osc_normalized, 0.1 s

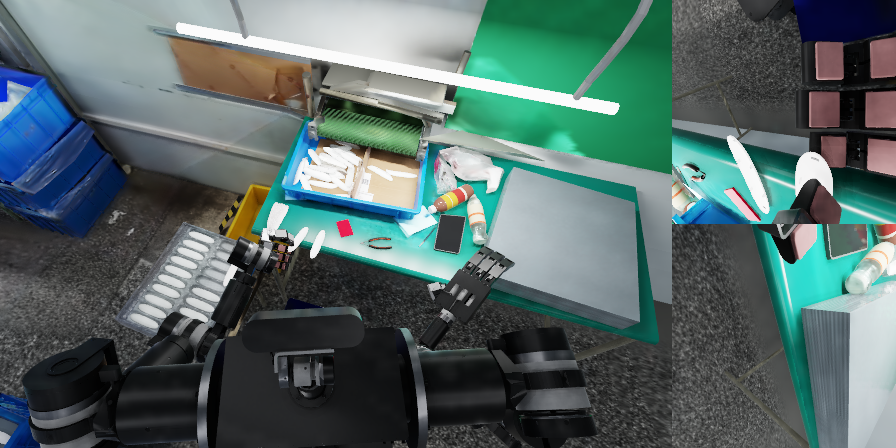R 351 -483 108, 93 -1 -36, -1 -100 1, 117, tips -37 84 167, 70 211 227, 66 239 202, 66 258 170. L 584 100 -12, 89 -42 -17, 16 -7 98, 6, tips -17 -100 155, -33 -116 136, -38 -119 99, -37 -138 75. Camera -85 -36 1259, 52 -3 -86, -5 -100 0

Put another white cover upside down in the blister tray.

[0.000, 0.000, 0.000, 0.000, 0.000, 0.000, -1.00, 0.000, 0.000, 0.000, 0.000, 0.000, 0.000, 0.000, 0.000, 0.000, 0.000, 0.000, 0.000, 0.005, 0.004, 0.003, -0.003, -0.003, 0.007, 1.00, 0.020, -0.004, -0.003, 0.011, 0.018, -0.017, 0.079, 0.143, -0.124, 0.080, 0.139, -0.116]
